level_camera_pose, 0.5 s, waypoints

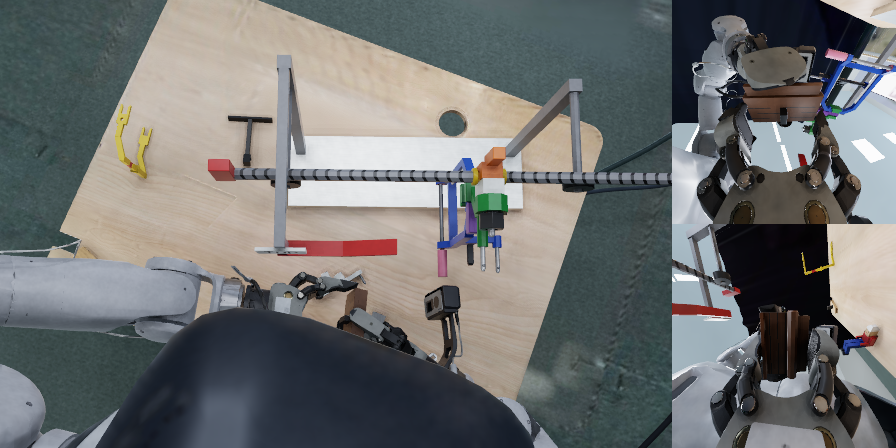R 19 923 13, -79 -9 61, -24 96 -17, 63. L 21 901 13, 99 9 -11, 9 21 97, 84. Camera 1092, 0 99 16, 100 0 0
R505731253421491561476596483063 L505725253599509489509521597084

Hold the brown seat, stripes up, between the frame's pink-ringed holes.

R505730253422491561476596484021 L505725253599509489509521597098
